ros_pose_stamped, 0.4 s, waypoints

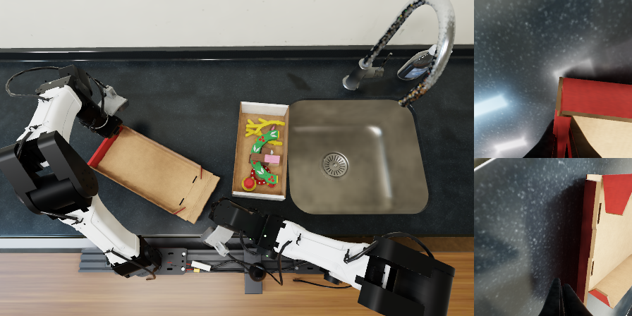R 145 67 39, 31 58 -75, 34 67 66, 4. L 383 397 32, 0 3 -100, -47 -88 -2, 8. Camera 90 1 780, 26 1 -96, 0 -100 -1
right_pose: {position: {x: 0.1452, y: 0.0667, z: 0.0388}, orientation: {x: 0.222, y: 0.909, z: 0.341, w: 0.089}}
right_gripper: {position: 0.0038}
left_pose: {position: {x: 0.3833, y: 0.3974, z: 0.0317}, orientation: {x: -0.970, y: 0.245, z: 0.005, w: 0.012}}
left_gripper: {position: 0.0084}

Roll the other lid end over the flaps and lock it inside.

right_pose: {position: {x: 0.1474, y: 0.0661, z: 0.0385}, orientation: {x: 0.220, y: 0.909, z: 0.343, w: 0.092}}
right_gripper: {position: 0.0188}
left_pose: {position: {x: 0.3834, y: 0.3974, z: 0.0313}, orientation: {x: -0.969, y: 0.247, z: 0.008, w: 0.015}}
left_gripper: {position: 0.0000}
